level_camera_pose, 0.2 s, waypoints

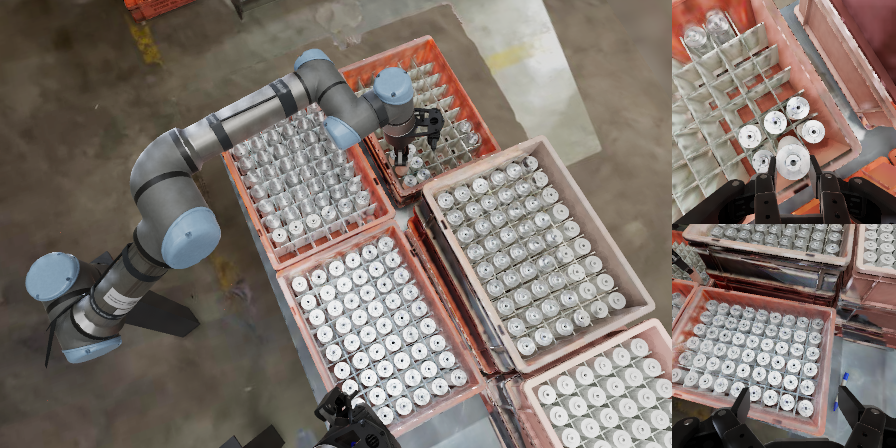R 60 845 -66, 39 85 34, 63 2 -77, 88. L 174 1103 535, 20 98 -2, -9 -1 -100, 35. Camera 1265, 0 95 30, 100 0 0
R515711234539585534563502423088 L543776384520598498491499400035

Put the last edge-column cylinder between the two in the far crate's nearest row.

L544779384520598498491500400000
